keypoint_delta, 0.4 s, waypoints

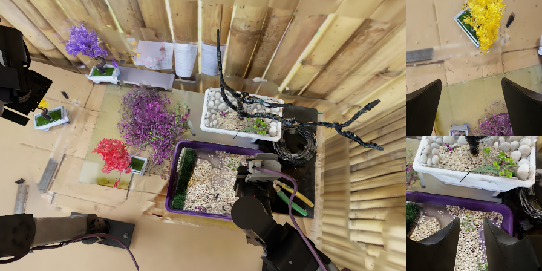R 110 573 88, 0 39 92, 100 0 0, 29. L -450 522 240, -64 73 23, 34 1 94, 75. Camera 763, -1 96 28, 100 1 0

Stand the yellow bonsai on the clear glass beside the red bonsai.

R500500500495500500504500500 L421502581472509458531509438
